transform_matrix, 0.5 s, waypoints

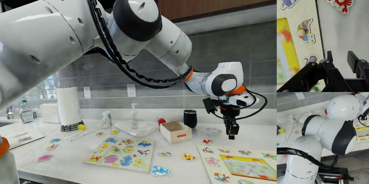R 639 -452 59, 14 -6 -99, 99 6 14, 29. Camera -8 -313 352, 88 46 -11, 46 -89 -7
matrix: -0.048 0.989 0.141 0.639 0.997 0.057 -0.055 -0.452 -0.063 0.138 -0.988 0.059; gripper: 0.029

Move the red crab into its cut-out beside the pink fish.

matrix: -0.029 0.999 0.015 0.643 1.000 0.029 -0.009 -0.367 -0.009 0.014 -1.000 0.053
